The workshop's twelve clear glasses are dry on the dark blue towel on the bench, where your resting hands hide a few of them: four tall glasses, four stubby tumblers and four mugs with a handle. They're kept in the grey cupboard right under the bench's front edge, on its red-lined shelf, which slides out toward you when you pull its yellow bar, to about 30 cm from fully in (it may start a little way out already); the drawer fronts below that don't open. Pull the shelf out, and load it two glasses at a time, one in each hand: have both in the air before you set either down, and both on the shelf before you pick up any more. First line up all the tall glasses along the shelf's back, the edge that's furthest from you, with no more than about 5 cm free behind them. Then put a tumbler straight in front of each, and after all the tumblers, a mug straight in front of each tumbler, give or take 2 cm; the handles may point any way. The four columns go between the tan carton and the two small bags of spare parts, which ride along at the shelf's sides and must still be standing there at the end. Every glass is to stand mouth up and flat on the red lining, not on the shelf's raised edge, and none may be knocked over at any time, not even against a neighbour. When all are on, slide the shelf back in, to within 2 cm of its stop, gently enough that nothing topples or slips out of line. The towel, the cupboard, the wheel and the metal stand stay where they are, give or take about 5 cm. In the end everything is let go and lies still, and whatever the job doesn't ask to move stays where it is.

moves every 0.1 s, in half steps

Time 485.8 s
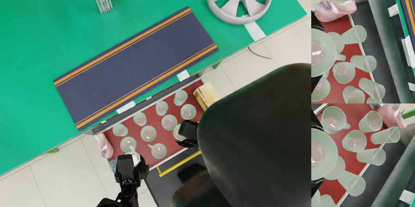C578 R529724264445582519531499595073e635641267 L479719236490581557599501516072e458612145

R503556458498494499490 L522562457
R500558463 L518566464
R499560472 L515570474
R499560477 L513572480
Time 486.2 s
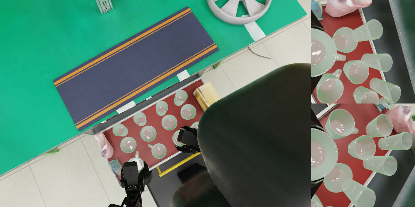C578 R530737258445582517529499596073e631644264 L482733228491582557599500516072e466618145

R499562486 L508572490
R497564494 L504572497
R496562500 L500572504
R495556502 L500566504
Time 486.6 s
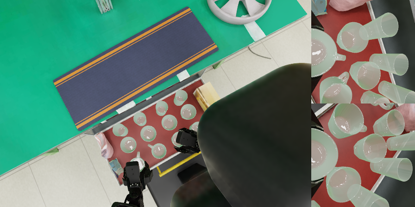C578 R529748257445582517529499596073e625646261 L482745228491582557599500516072e472626149

R496538500 L502544505
R496530500 L502534505
R494528499 L504534505
R497526498 L503534502
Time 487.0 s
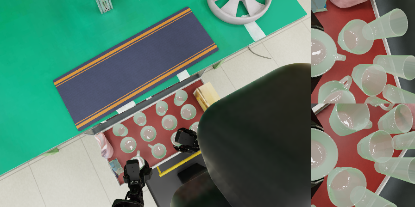C578 R529755258445582517529499596073e620648260 L481754229490582557599500516072e475632153

R497520498 L503526502
R497516498 L503520502
R495510497 L506514501
R495508497 L507514499
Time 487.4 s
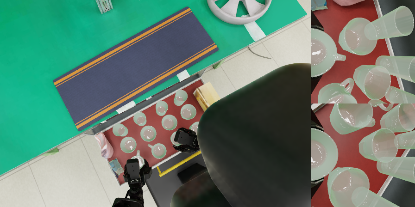C578 R529758258445582517529499596073e618649260 L481758229490582557599501516072e477634156

R496510495 L507514499
R497512496 L507516499
R497512496 L507516499
R497508496 L507512499
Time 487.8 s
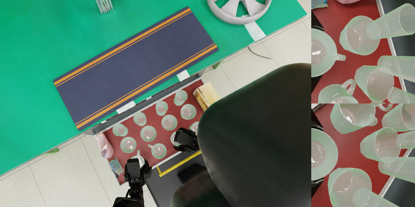C578 R529760258445582517529499596073e617650259 L481760229490582557599500516072e478636157

R496502495 L507506499
R496500495 L507502499
R496500495 L507502499
R497500496 L507502499
R497500496 L507502499
L507502499
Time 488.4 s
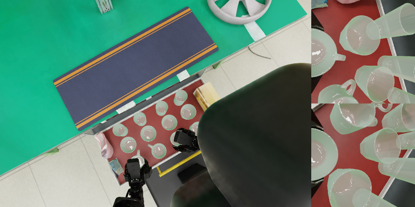C578 R528761258445582517528499596073e616650259 L481761229490582557599501516072e478636158

L507502499
L507502499
L508502498
L506502497
L506502497
L508502498
L508502498
R501500498500498500520 L506502497501500498521
R501500498500498500520 L506502497501500498521
R502500501500500500517 L504502497498500499517
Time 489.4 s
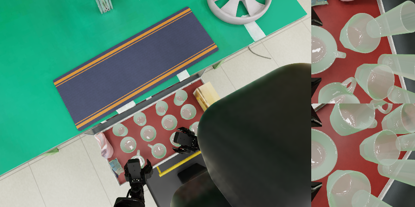C578 R528761257445582516528499596089e616650259 L482761229491582557599500516090e479636158

R502500501500500500506 L498500499500500500505
hold
hold
hold
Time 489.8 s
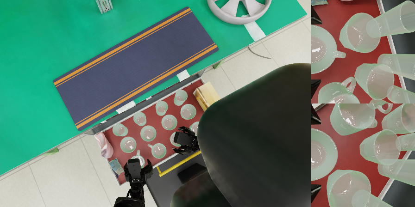C578 R528761258445582516528499596092e616650259 L482761230491581557599500516092e479636158

hold
R503488499 L499496497
R505474498 L499492497
R514454496 L499484497
R517440494 L500480496
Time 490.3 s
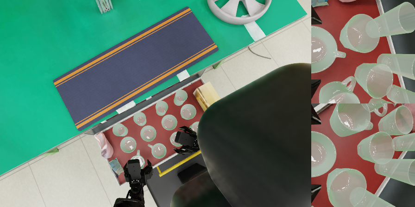C578 R529754257445582516527499596092e621648261 L482759229491581557599500516092e478634156

R527448488499492497500 L499468493
R535462483501486494500 L500460491
R542484478501474489489 L499446490
R539496476502464488489 L500440488
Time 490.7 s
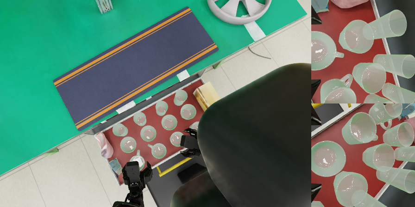C578 R535748254447584511517499598090e629645265 L482752228491581557599500516092e474630152

R539504483506462485484 L490436492
R536504485506462485490 L484434496
R534502480503462486487 L477434501
R535502483505462487491 L478434502
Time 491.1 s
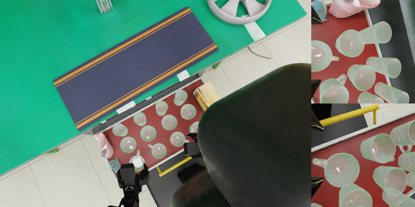C578 R544749249456590498486495599071e629643273 L478737227491581557599499516092e466619146

R537504484505462487486 L478436502
R537504482503462486490 L476436503
R535506483503462486486 L478444502
R533508482505462487491 L481450501
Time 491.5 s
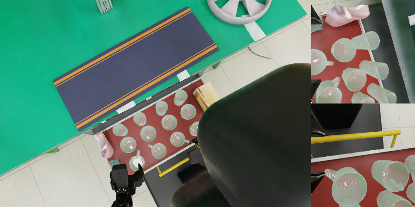C578 R552750245467594490459496591056e627642279 L473726227491581557599499516092e458611145

R519504490504476493494 L491472500
R510510487501490498500 L496484500e497486494
R512518486501494498500e499506486 L498486499e500490496
R517520482 L496484503
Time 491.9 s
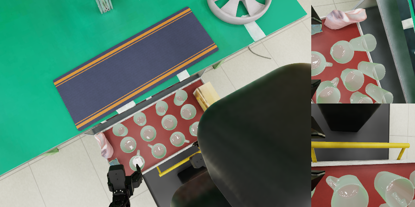C578 R555752242470595488451496587053e626643279 L472722227491581557599500516092e456607144

R513516480499498497500 L497488501
R507512488 L496492500
R503512490 L498494499
R501514489 L497494501
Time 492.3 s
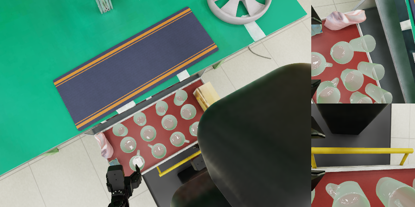C578 R557755240471595488451496587053e625644278 L471721227491582557599500516092e455606144

R501514489 L499494502
R499514490 L498492503
R500512491 L499494502
R500506496 L499496502
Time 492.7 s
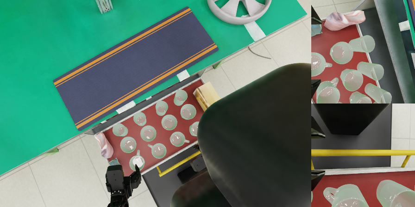C578 R557757239471595488451496587053e624644276 L471720227491582557599500516092e454605144

hold
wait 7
R499504497
R497510496
R494524494500498500491
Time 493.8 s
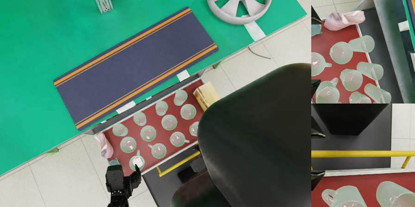C578 R556759238471595488450496587052e623645275 L471720227491581557599500516092e454605144

R490534494500498500491
R488542493500500500486
R486548492500500500491
R488540498499500497492
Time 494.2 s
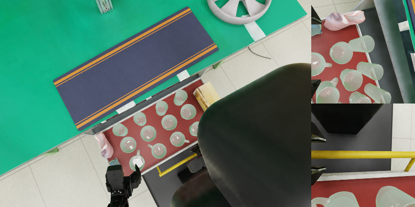C578 R554767237471595488450496586038e617648272 L471720227491581557599500516092e454605144

R485530506499500497495
R484514516
R484506528
R480500537502502501500
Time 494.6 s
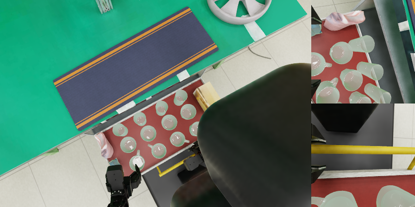C578 R552770238472595487449497586035e613649271 L471720227491581557599500516092e454605144

R477500542503502502500
R466500557507500504500
R457498572509502505500
R451498585510502506500
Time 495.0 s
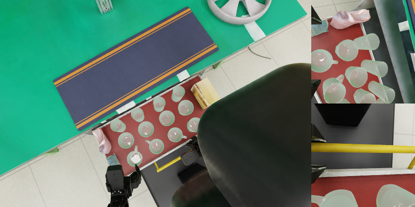C578 R547770246471595489449495586035e611649274 L471720227491581557599500516092e454605144

R450498586512502507500
R451498585510502506500
R454498582509502505500
R455498580509500505500
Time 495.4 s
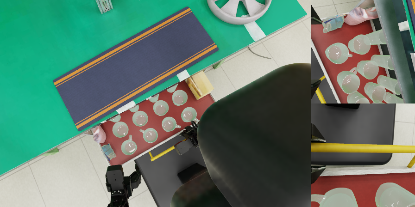C578 R540770258468595493450489586035e607649278 L471720227491581557599500516092e454605144

R455496580510500506500
R454496582510502506500
R454496582510502506500
R454496582509502505500
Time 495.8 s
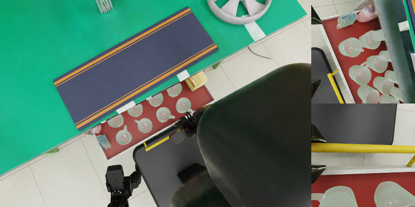C578 R532770272465594499450483585035e602648281 L471720227491581557599500516092e454605144

R455496580509502505500
R455496580510502506500
R455496580510502506500
R456496579509500505500
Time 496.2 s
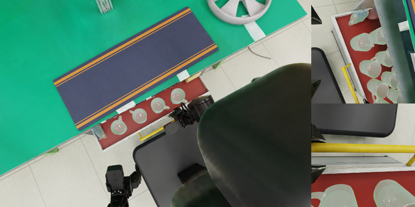C578 R525771285462592503451477584035e596648283 L471720227491581557599500516092e454605144

R458494575509500505500
R472494555507502504500
R476494548505502503500
R477496542
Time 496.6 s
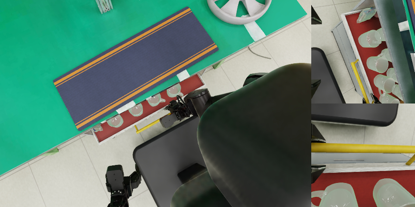C578 R520771294460592506451473583035e590647284 L471720227491581557599500516092e454605144

R477496542503502502500
R479494538505502503500
R482494533
R483496530
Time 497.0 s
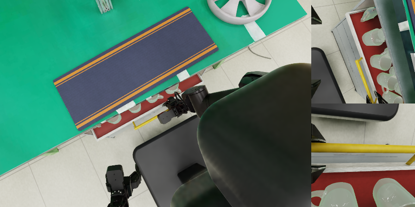C578 R517771298460591508452472583035e586647284 L471720227491581557599500516092e454605144

R485496526503502502500
R485494526
R487494523
R486494524503500502500
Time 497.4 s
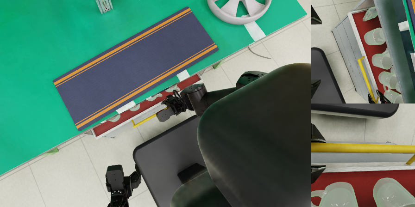C578 R516771301459591509452471583035e584646284 L471720227491581557599500516092e454605144

R486494524
R489494519
R492496514
R494496510
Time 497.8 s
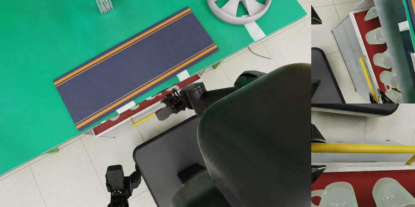C578 R515771303459591509452470582035e582646284 L471720227491581557599500516092e454605144

R494496510
R497496510
R495496509
R495496509
R497496510
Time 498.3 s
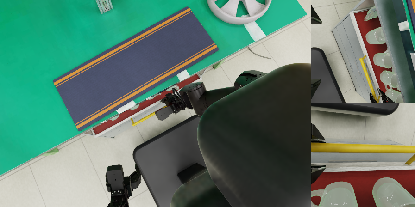C578 R515770303459591509452470582035e582646284 L471720227491581557599500516092e454605144

R497496505
R498498503
hold
hold
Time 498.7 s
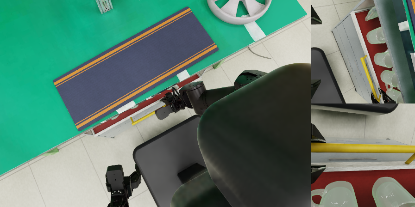C578 R514770304459590510452469582035e582646285 L471720227491581557599500516092e454605144

hold
R506500494500500500504
R509498489
R511496483500500500509
R517496477498500499507
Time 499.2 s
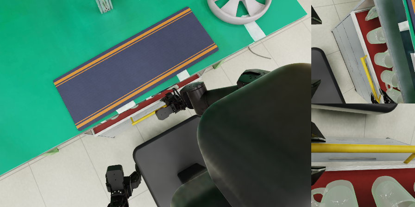C578 R514768303458590511453468582041e586646286 L471720227491581557599500516092e454605144

R522484478498500499505
R525472484
R528458483
R531450481
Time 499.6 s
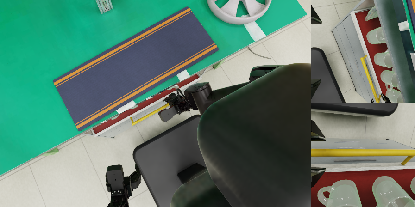C578 R519761301458590511453468582044e597644291 L471720227491581557599500516092e454605144

R535440474
R540436469
R538442469
R534452471
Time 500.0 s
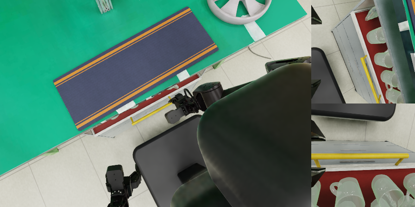C578 R525749298458590511453468582044e610641295 L471720227491581557599500516092e454605144

R524468477
R519482483
R511494488
R509502489
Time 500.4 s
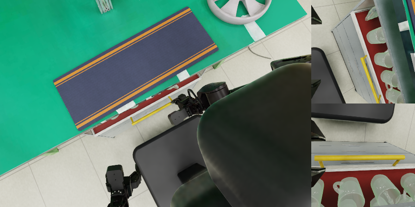C578 R527745296458590511453468582044e614639296 L471720227491581557599500516092e454605144

R506504490
R506504490
R505502491
R505502491
R506504494
R505504496
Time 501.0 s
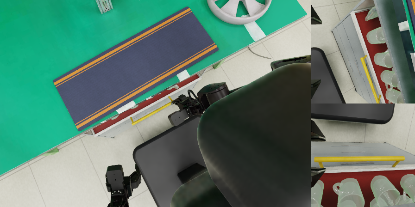C578 R527745295458590511453468582044e614639296 L471720227491581557599500516092e454605144

R504502497
hold
hold
hold
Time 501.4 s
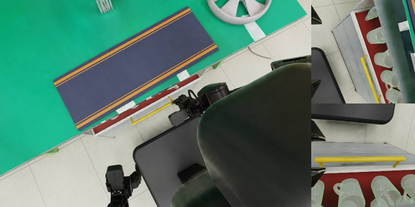C578 R528746295458590511453469582044e614639296 L471720227491581557599500516092e454605144

hold
hold
hold
hold
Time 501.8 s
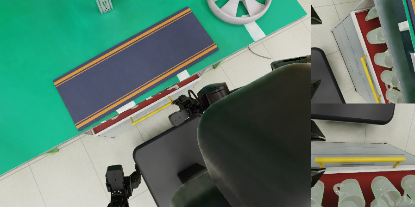C578 R528746295458590510453469582044e614639296 L471720227491581557599500516092e454605144

hold
hold
hold
hold
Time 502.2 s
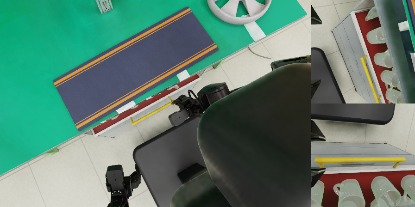C578 R528746295458590510453469582044e614639296 L471720227491581557599500516092e454605144

done
